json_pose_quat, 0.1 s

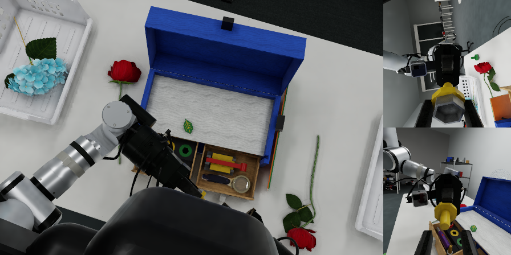R 154 -80 219, 40 91 9, 91 -40 12, 37. L 186 -15 227, -40 -91 -8, 15 2 -99, 39. Camera 168 -9 1071, 19 6 -98, 30 -95 0
{"right": {"position": [0.154, -0.080, 0.219], "rotation": [0.367, -0.540, -0.404, -0.641], "gripper": 0.037}, "left": {"position": [0.186, -0.015, 0.227], "rotation": [0.096, -0.194, -0.707, 0.673], "gripper": 0.039}}

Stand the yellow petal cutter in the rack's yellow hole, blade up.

{"right": {"position": [0.151, -0.086, 0.218], "rotation": [0.366, -0.541, -0.405, -0.640], "gripper": 0.038}, "left": {"gripper": 0.000}}
